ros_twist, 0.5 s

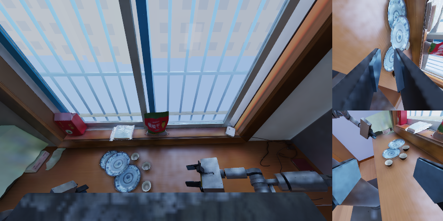R 269 -119 252, 9 91 -41, 94 -21 -26, 78. L 233 444 144, 59 -37 -71, 60 -38 70, 18. Base. Camera 71 2 881, 74 -1 -68, 0 -100 1

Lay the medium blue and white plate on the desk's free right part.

right_twist: {linear: {x: 0.000, y: 0.000, z: 0.000}, angular: {x: 0.00, y: 0.00, z: 0.00}}
right_gripper: {position: 0.076}
left_twist: {linear: {x: 0.000, y: 0.000, z: 0.000}, angular: {x: 0.00, y: 0.00, z: 0.00}}
left_gripper: {position: 0.016}
cmd_vel: {linear: {x: 0.049, y: -0.013}, angular: {z: 0.000}}
